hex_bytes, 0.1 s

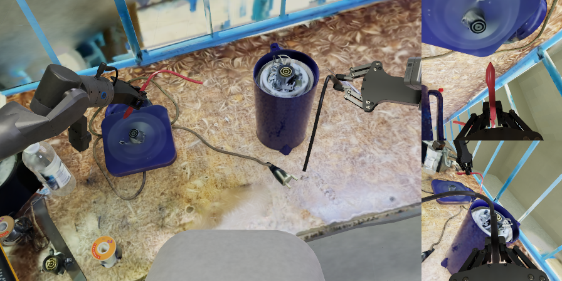R 184 595 509, -90 16 40, 26 -52 81, 11. L -219 676 583, 29 75 60, -76 -20 62, 10. Camera 845, -8 83 55, 100 9 0

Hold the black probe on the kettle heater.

81084C80A7E181381FFFF7FA8077F1800800800FFF
